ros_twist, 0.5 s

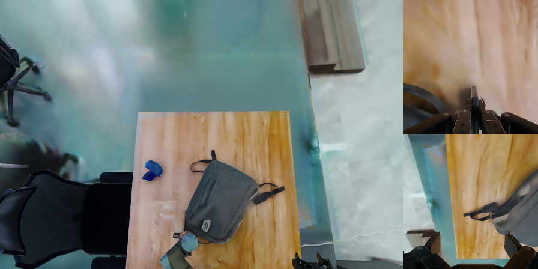R 373 -408 416, 48 1 -87, 0 100 1, 88. L 417 167 64, 3 21 -98, 13 97 21, 10. Camera 548 -8 1710, 27 4 -96, 1 -100 -4

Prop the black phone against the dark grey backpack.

right_twist: {linear: {x: 0.000, y: 0.000, z: 0.000}, angular: {x: 0.00, y: 0.00, z: 0.00}}
right_gripper: {position: 0.088}
left_twist: {linear: {x: 0.000, y: 0.000, z: 0.001}, angular: {x: 0.00, y: 0.00, z: 0.00}}
left_gripper: {position: 0.023}
